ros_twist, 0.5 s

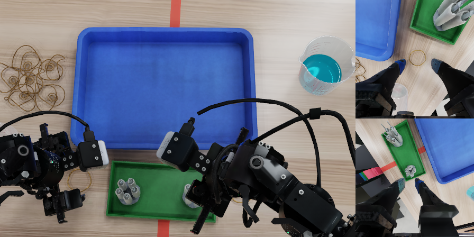R 214 -66 116, 10 27 -96, 92 -39 -1, 22. L 225 152 19, 8 -25 -96, -95 -32 1, 59. Camera 53 -39 900, 32 2 -95, 7 -100 0

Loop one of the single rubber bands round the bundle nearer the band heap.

right_twist: {linear: {x: 0.013, y: -0.103, z: -0.062}, angular: {x: -0.03, y: 0.01, z: 0.12}}
right_gripper: {position: 0.021}
left_twist: {linear: {x: 0.003, y: -0.007, z: -0.013}, angular: {x: 0.00, y: 0.00, z: 0.00}}
left_gripper: {position: 0.060}
